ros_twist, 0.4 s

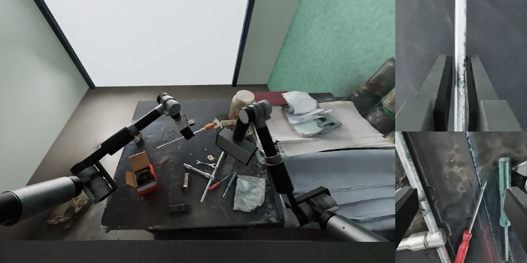R 489 -142 97, 1 0 -100, -65 -76 -1, 47. L 666 44 62, 15 -31 -94, -90 -44 0, 6. Base. Head 0 51. Camera 146 1 742, 62 0 -78, 0 -100 0

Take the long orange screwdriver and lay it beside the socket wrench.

right_twist: {linear: {x: -0.099, y: -0.050, z: -0.087}, angular: {x: -0.02, y: 0.03, z: 0.34}}
right_gripper: {position: 0.046}
left_twist: {linear: {x: 0.003, y: 0.005, z: -0.006}, angular: {x: 0.01, y: 0.01, z: 0.01}}
left_gripper: {position: 0.000}
cmd_vel: {linear: {x: 0.000, y: 0.000}, angular: {z: 0.000}}
head: {pan: 0.00, tilt: 0.00}
